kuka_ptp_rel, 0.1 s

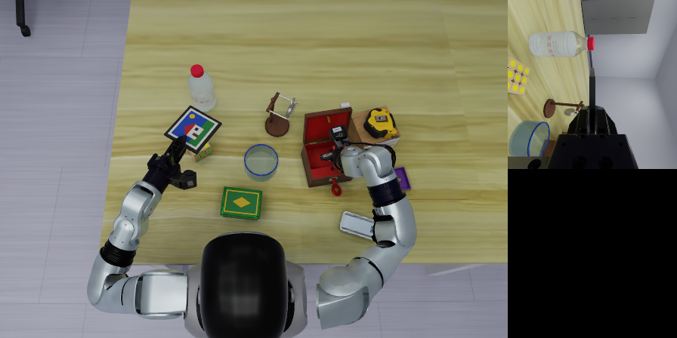R joints -49 -52 27 7 87 79 -34, 356 -195 79, 53 2 -85, -28 95 -15, 20. L joints -2 47 1 -39 37 4 -39, 319 160 192, 91 -38 -17, 16 -7 98, 6. Camera -32 7 975, 35 0 -94, 4 -100 2

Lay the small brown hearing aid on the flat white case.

R: PTP_REL {A1 0.42, A2 0.26, A3 0.99, A4 0.32, A5 -2.11, A6 -1.38, A7 1.88}
L: GRIP(0.0)
